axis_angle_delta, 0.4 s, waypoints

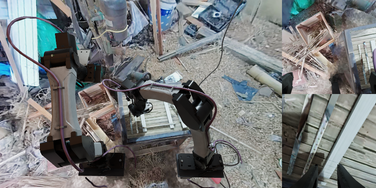R 234 57 61, 1 3 -100, 54 -84 -2, 22. L 279 271 315, 46 -1 -89, -1 -100 0, 90. Camera -152 38 869, 53 1 -85, 1 -100 -1

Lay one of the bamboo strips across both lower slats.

right position: 1.2 2.6 -0.9; rotation: -0.04 0.04 -1.00 23.4; gripper: 2.2
left position: 0.0 0.0 0.0
